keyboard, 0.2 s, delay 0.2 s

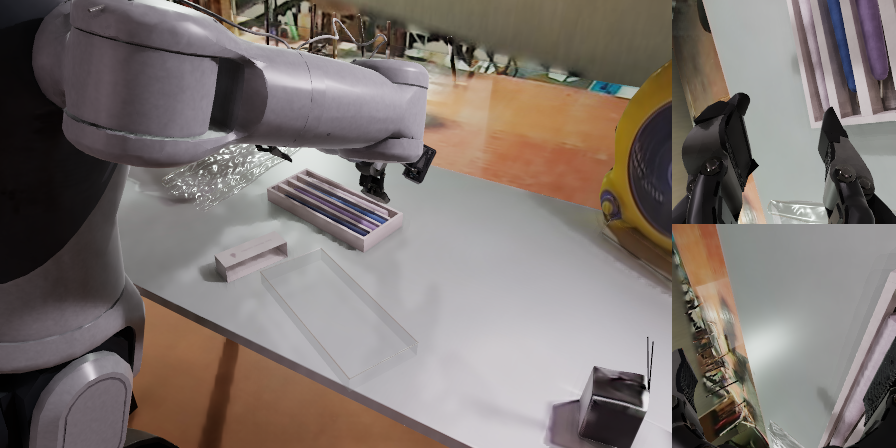R 120 572 995, 52 71 47, -43 70 -56, 121. L -91 563 1097, 81 57 -13, -58 73 -37, 44. Camera 665, 0 57 82, 100 0 0

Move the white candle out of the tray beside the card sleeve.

R> d1 f6
